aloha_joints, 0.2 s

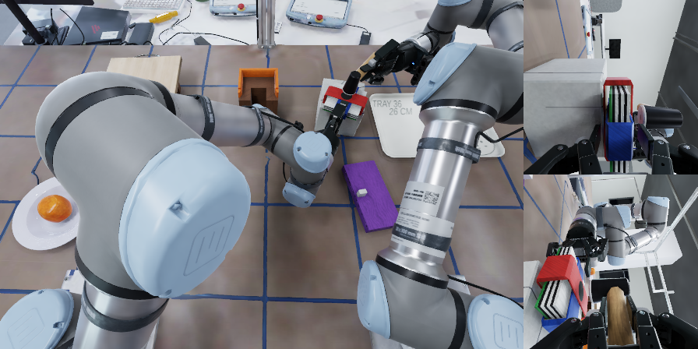R joints 71 -28 37 -8 -51 91, 623 -268 203, -52 85 3, 5 0 100, 25. L joints -133 -129 -95 -135 -104 90, 552 -214 132, 89 -46 0, 0 0 100, 47. Camera 4 -2 725, 49 2 -87, 2 -100 -1
[-2.313, -2.253, -1.666, -2.363, -1.816, 1.568, 0.57, 1.239, -0.481, 0.646, -0.141, -0.889, 1.593, 0.31]

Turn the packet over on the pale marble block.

[-2.313, -2.253, -1.666, -2.363, -1.816, 1.568, 0.57, 1.253, -0.464, 0.601, -0.158, -0.917, 1.618, 0.00]
